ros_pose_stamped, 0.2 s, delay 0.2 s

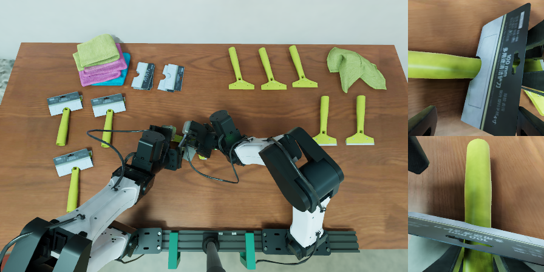R 324 82 21, 20 79 -59, 97 -25 -1, 22. L 283 126 59, 56 -33 -76, -24 -94 23, 61. Camera 64 34 794, 34 -1 -94, 0 -100 1
right_pose: {position: {x: 0.3239, y: 0.0820, z: 0.0208}, orientation: {x: -0.706, y: -0.543, z: -0.357, w: 0.281}}
right_gripper: {position: 0.0225}
left_pose: {position: {x: 0.2828, y: 0.1262, z: 0.0589}, orientation: {x: 0.935, y: -0.079, z: 0.313, w: 0.148}}
left_gripper: {position: 0.0605}

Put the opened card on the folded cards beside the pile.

right_pose: {position: {x: 0.3229, y: 0.0800, z: 0.0183}, orientation: {x: -0.712, y: -0.542, z: -0.350, w: 0.279}}
right_gripper: {position: 0.0000}
left_pose: {position: {x: 0.2887, y: 0.1250, z: 0.0611}, orientation: {x: 0.934, y: -0.079, z: 0.316, w: 0.149}}
left_gripper: {position: 0.0402}
